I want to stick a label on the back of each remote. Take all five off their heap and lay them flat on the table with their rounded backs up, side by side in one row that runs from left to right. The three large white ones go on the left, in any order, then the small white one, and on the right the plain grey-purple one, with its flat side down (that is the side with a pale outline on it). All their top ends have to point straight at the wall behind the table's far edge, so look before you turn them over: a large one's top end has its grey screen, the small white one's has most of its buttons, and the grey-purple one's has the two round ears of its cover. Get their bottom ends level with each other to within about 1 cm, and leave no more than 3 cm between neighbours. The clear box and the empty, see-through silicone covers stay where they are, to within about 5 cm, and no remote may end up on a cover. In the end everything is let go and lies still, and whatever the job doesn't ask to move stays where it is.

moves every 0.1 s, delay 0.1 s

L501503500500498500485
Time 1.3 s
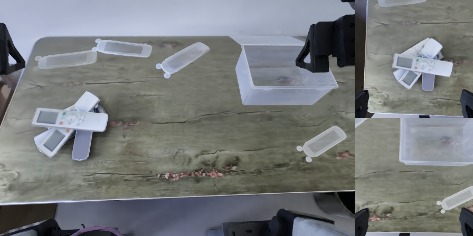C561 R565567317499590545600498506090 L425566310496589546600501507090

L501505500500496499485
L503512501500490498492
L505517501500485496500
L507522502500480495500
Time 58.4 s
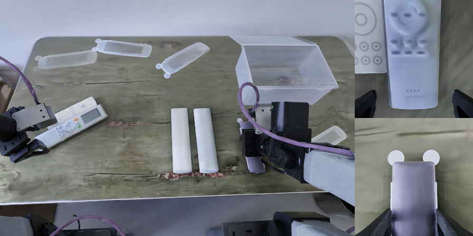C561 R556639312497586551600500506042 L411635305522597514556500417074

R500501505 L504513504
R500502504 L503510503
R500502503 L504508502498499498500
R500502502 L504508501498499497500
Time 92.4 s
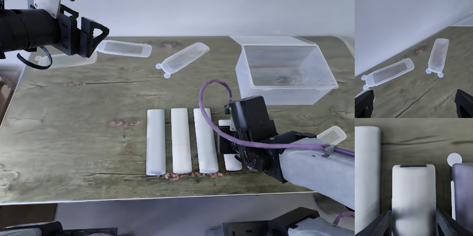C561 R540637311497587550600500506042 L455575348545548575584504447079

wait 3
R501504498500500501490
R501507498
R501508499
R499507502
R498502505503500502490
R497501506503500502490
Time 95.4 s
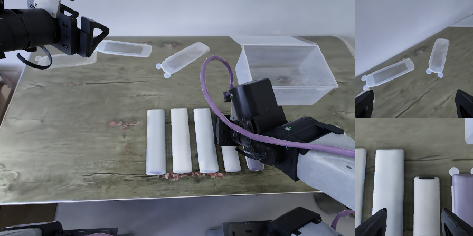C561 R532617312492585552600504509054 L455575348545548575584504447079

R480440484497504497500
R484444486497505496500
R488450487497505496500
R495465489497505495500
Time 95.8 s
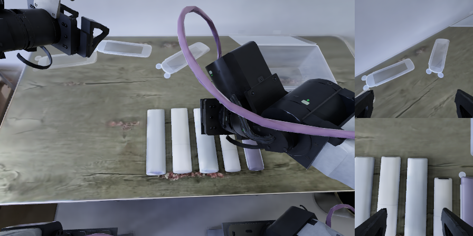C561 R522598310491586551599504510054 L455575348545548575584504447079

R499475490498505496500
R504486493499504496500
R504490497501504497500
R504491500502503498500
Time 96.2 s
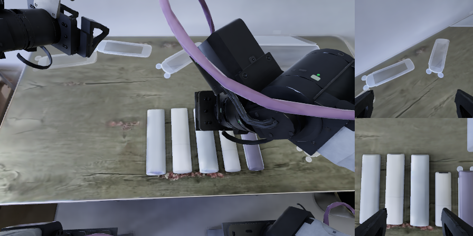C561 R522595307495588547600502507054 L455575348545548575584504447079

R502490501503502499500
R500490502504501499500
R500489503504501500500
R499490503504501500500
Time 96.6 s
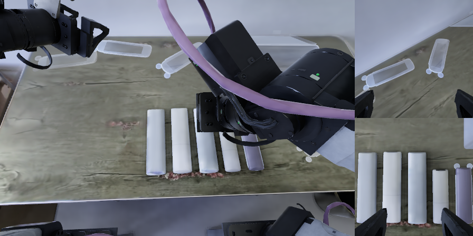C561 R522594307496588548600501506054 L455575348545548575584504447079

R500492503
R500496501
hold
hold
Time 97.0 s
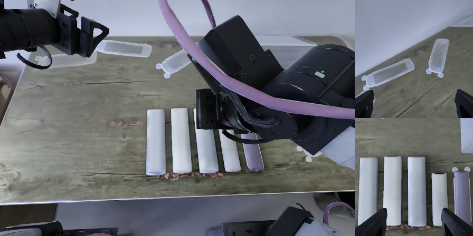C561 R522592308497587550600500505054 L455575348545548575584504447079

hold
hold
hold
hold
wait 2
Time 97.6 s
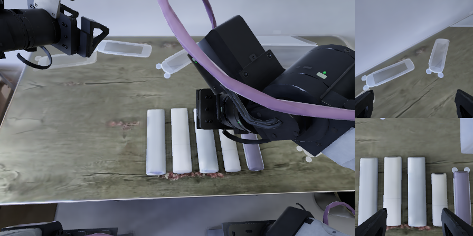C561 R522592308497586550600501505054 L455575348545548575584504447079

hold
hold
hold
hold
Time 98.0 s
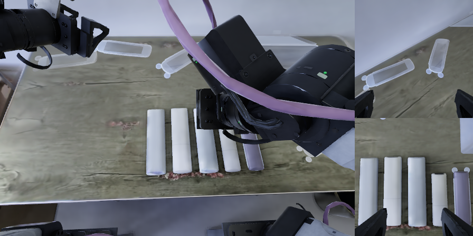C561 R522592308497586550600501505054 L455575348545548575584504447079

hold
hold
hold
hold
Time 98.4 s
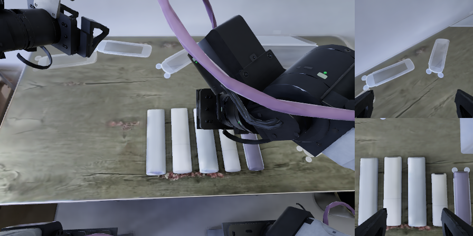C561 R522592308497586550600501505054 L455575348545548575584504447079

done
